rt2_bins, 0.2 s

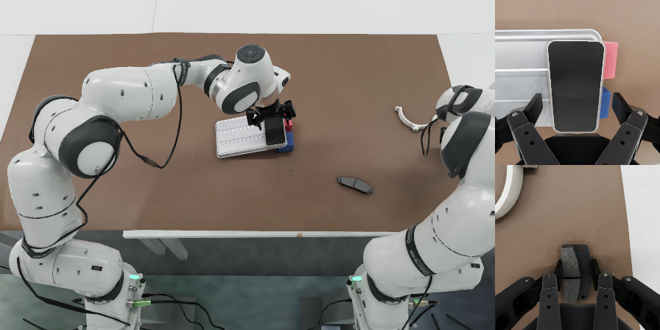R 418 -687 13, -1 -1 -100, -25 -97 1, 39. L 468 -95 76, 1 -22 -97, 7 -97 22, 88. Camera -154 -19 1092, 43 1 -90, 0 -100 -1

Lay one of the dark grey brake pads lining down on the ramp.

0 128 128 129 128 129 128 253 129 129 140 121 132 135 1
